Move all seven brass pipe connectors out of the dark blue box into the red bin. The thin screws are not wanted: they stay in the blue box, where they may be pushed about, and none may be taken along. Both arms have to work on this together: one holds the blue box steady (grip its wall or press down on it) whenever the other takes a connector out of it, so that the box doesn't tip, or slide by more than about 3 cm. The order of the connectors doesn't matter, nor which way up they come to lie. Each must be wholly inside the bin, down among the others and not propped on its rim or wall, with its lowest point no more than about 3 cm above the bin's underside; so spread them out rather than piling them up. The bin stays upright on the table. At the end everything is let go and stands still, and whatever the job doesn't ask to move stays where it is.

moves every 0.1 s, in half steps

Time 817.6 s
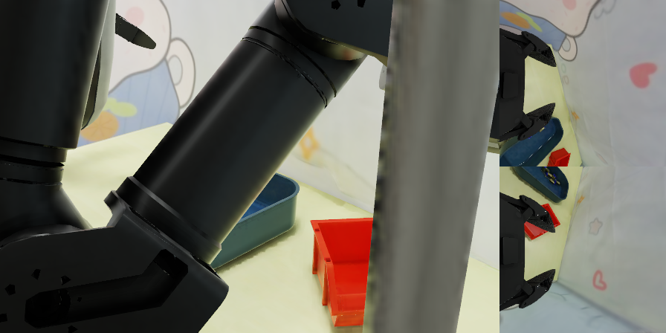C524 R566565404545559567584499445093e470556334 L460565529576557532540498408093e374556448

R480508517496488500500 L510512489499504502500
R460514532492478498500 L520522477498510504500
R431526553487462498489 L536540460497518505487
R411534568485452499489 L544552451496522507487
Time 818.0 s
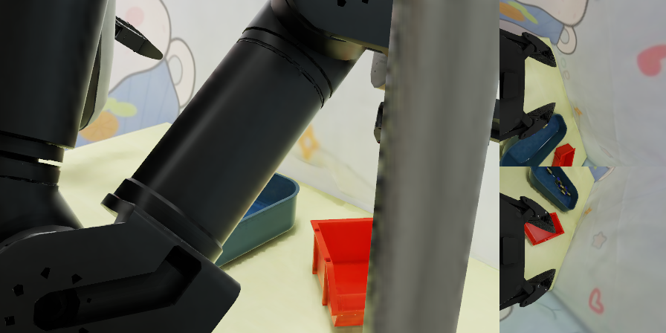C524 R557568412532563571593494463088e473553329 L465570524576559525532498405088e373556448

R404540573483446498484 L551562438494526508479
R401540574481446497489e570472452 L554564435494528508484e480490528
R402540572480446499486e590474466 L554566435496528509480e482490536
R403536575483444498490 L551566438495528511486
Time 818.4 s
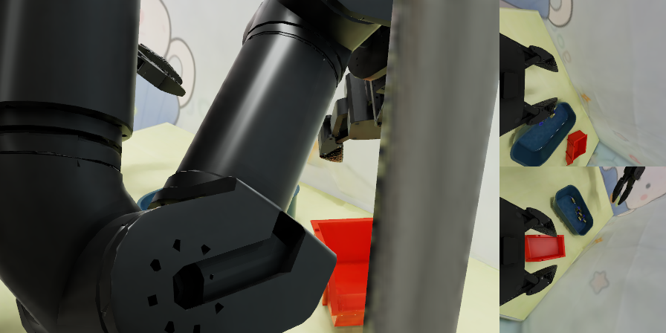C524 R537576427505572570600491502072e487548322 L475583512576565509515496401066e370554453

R405536576484446497486 L554564435495528511481
R405536576482446496490 L556560436496528509487
R405534576482444496486 L552556441496526507484
R408532577482444496490 L546552447496522507489
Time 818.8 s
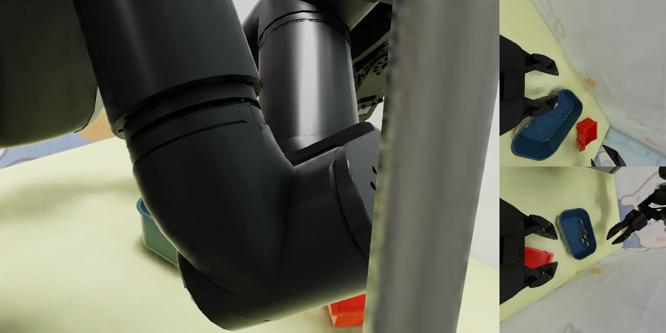C524 R517583442481580557591492541057e508546331 L486595500572569493497493400048e373555460

R408534577482444496486 L532538462497516505489
R409532576484446497490 L522526473498512504493
R412530575485448495487 L511512487499506502500
R418530571485450495491 L504504496
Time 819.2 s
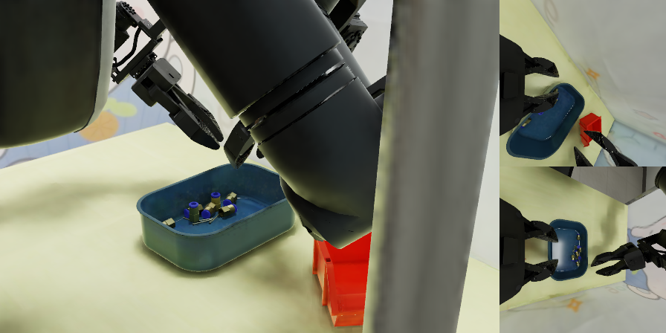C524 R501589455466586539572497570044e522545351 L490599495570570488490492401040e375555463

R439522555488462496492
R461516539493474496495
R482508518496488498500
R495502506
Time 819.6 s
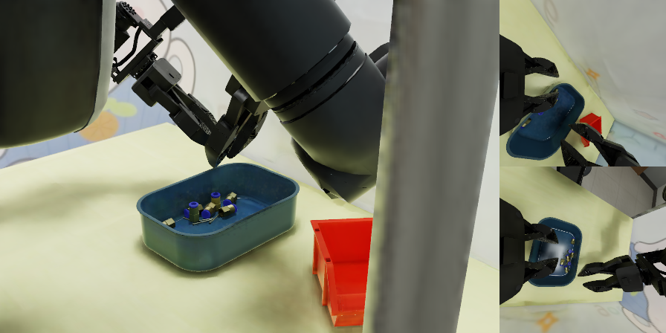C524 R491593463461588526556500583037e524544366 L490600496570570488490492401039e376555463

hold
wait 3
R496508503501496498500 L516518499500498500495
R493514505504494497500 L530536497500498500495
R488522507506492496490 L539544493498498499490
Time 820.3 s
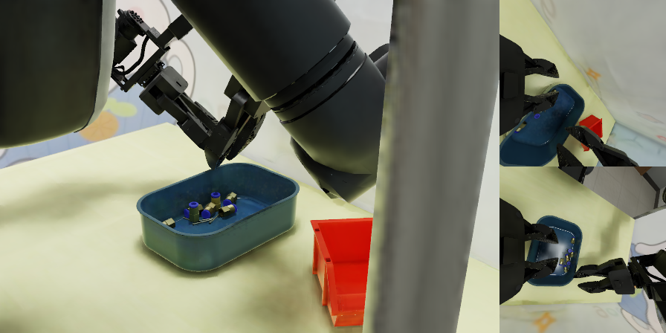C524 R490594464461588527553498585035e524544366 L494604496570570488491493401035e378556462

R482530509506490496490 L539542493500498500492
R480536508506488496492 L535536493500498500489
R479536510509486495500 L531530491498500499492
R483534507506488496500 L518518495500500500483
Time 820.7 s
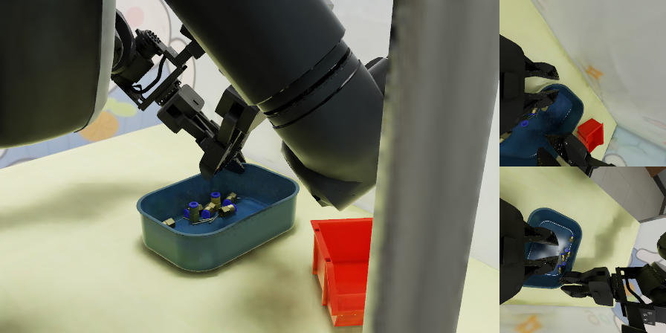C524 R487601467462588529545491589027e522546366 L500611494570570489492492401024e384558461

R484530505504490497500 L507506499500500500486
R488520505504492497500 L504500500500500500485
R489516504504494497500 L503500499500498500491e498498513
R495510502 L503500499500498500495e496496512
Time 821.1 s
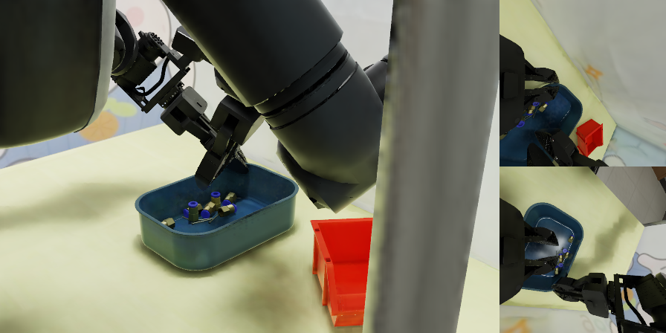C524 R485604468462588529540488591026e522546366 L501611494571570489492492401007e384558462

R496504498
hold
hold
L500502500498500499506
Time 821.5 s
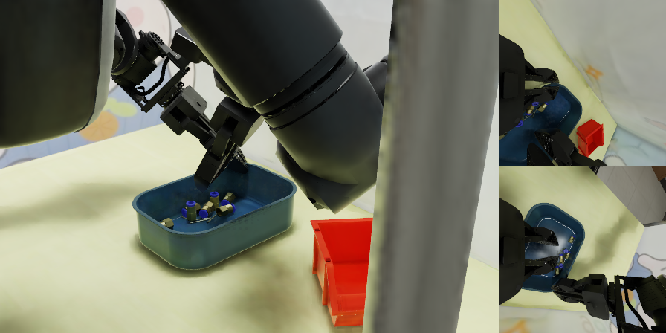C524 R484605468462588529540488591026e521547366 L501611494570570489492493401006e384558463

R486524511500508500500
R472546522500516500500
R463554517498512504500
R469550514499506502500
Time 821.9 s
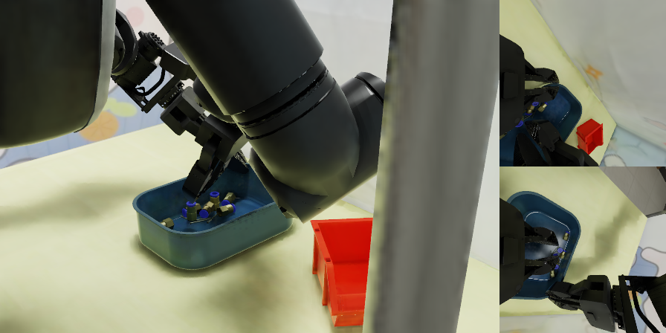C524 R480613472464588532547487587026e516550368 L501611494571570489492492401006e384558463

R481542511
R483534507
R491520505499500502473
R497508501499500502473
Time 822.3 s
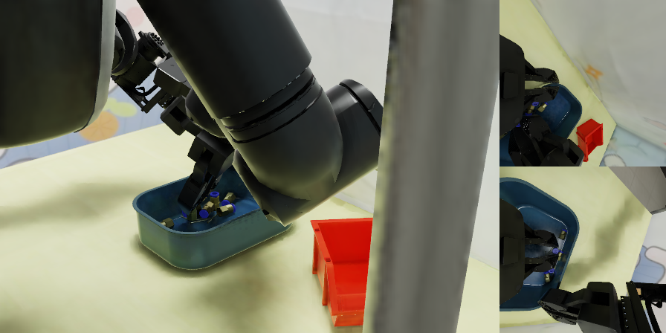C524 R477618473464588532548488587017e513551370 L501611494571570489492492401006e384558463

R499502502500500500482
R500502500500500500486
R500502500500500500486
R501502498498502499486
hold
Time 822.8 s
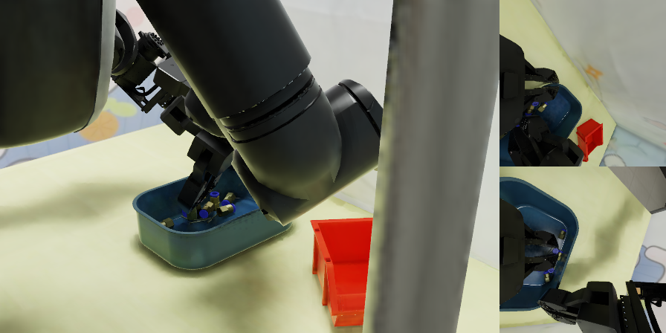C524 R477618473464588532548488587015e513551370 L501611494571570488492492401006e384558463

hold
hold
hold
R501474498
R501448498
